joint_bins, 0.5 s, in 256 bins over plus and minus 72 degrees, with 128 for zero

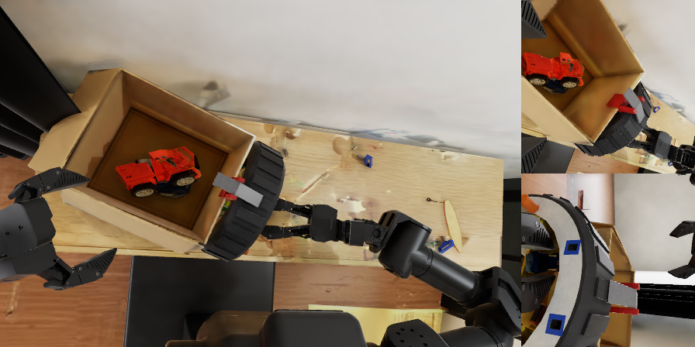R joints -32 -82 54 -145 -59 3 26, 258 12 233, 2 97 -25, 100 -1 1, 32. L joints -74 123 -31 -133 77 51 -73, 249 302 394, 28 -57 -77, -90 -44 0, 108. Camera 277 230 1019, 9 -27 -96, 8 -96 28

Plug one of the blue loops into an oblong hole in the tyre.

130 123 128 129 128 122 131 80 128 128 128 128 128 128 128 254
